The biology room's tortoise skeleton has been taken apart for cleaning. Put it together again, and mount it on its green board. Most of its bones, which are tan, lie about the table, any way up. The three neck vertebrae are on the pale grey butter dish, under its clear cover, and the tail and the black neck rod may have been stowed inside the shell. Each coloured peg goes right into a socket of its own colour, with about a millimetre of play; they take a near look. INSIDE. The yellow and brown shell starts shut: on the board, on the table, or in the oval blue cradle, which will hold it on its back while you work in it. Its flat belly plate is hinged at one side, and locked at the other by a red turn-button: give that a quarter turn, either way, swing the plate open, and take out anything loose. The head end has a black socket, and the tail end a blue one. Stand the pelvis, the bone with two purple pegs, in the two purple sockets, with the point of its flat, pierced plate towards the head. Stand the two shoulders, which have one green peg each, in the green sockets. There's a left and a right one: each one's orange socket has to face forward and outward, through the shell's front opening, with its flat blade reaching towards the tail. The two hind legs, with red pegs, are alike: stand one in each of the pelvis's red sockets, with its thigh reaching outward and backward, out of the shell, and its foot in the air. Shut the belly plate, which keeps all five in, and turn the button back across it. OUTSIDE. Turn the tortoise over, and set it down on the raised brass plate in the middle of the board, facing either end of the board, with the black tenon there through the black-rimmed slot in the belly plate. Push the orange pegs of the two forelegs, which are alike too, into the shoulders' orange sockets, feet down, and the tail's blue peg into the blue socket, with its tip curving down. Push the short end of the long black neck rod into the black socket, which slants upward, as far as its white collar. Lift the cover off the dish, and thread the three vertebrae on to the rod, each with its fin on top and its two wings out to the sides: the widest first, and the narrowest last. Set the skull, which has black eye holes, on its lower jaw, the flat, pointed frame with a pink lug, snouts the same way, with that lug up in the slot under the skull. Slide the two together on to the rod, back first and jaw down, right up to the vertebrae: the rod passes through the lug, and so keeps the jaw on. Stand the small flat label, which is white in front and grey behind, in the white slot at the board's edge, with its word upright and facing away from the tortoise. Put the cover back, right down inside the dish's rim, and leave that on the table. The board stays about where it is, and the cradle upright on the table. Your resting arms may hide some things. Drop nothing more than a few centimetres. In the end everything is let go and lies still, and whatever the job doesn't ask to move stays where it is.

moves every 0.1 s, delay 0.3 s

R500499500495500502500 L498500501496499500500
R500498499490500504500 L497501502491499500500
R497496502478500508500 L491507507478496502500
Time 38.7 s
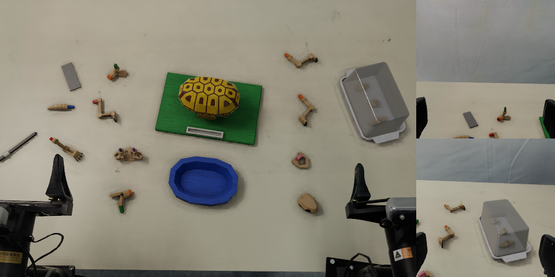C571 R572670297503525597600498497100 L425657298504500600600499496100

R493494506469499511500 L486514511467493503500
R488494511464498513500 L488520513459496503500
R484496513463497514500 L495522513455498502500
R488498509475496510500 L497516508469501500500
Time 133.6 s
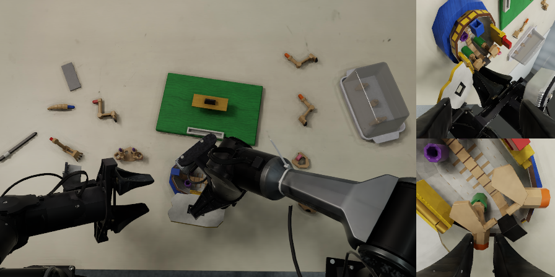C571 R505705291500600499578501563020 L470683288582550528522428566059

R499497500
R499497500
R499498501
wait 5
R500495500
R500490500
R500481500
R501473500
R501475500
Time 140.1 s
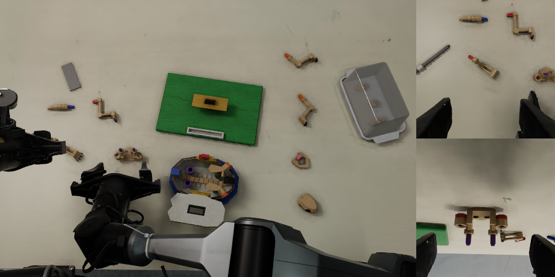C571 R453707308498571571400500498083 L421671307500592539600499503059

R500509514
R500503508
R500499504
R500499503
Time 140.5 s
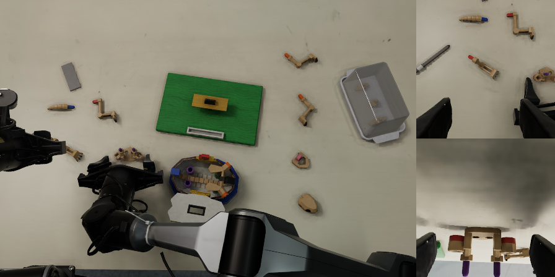C571 R453714314499571571400501497083 L421671307500592539600499503059

R500499503500502501469
R501499503500502501469
R501499503500502500481
R502500502500501500493
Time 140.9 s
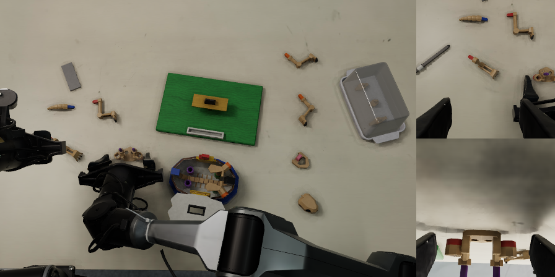C571 R453715315498571571400500497077 L421671307500592539600499503059

R502500501500501499493
R502500500499501499493
hold
hold
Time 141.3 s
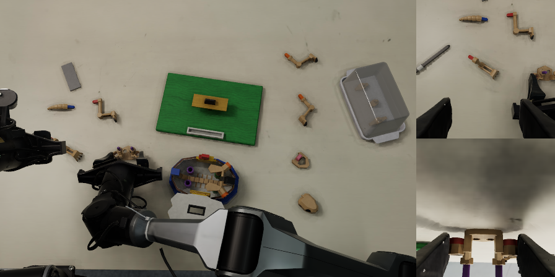C571 R453714316498571571400499498060 L421671307500592539600499503059

hold
hold
hold
R500492500
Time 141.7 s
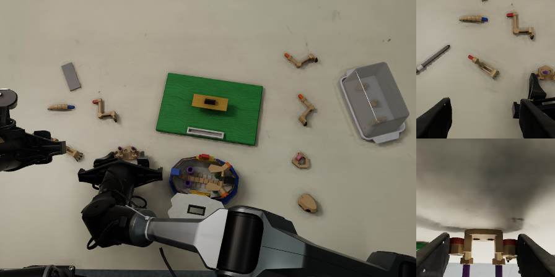C571 R453714316499571570400499499060 L421671307500592539600499503059

R501484500
R504475505496502508490
R507466511492504516490
R512464517486508528490
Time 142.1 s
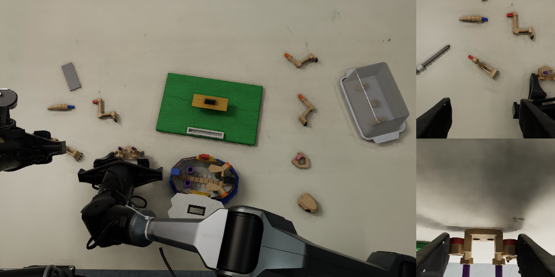C571 R454714315500571570400501499060 L421671307500592539600499503059

R516467519482511536490
R520468517481513541490 L506502500499499497500
R521466513481514544490 L511504499498498493500
R525461509483514545490 L527508499493495484500
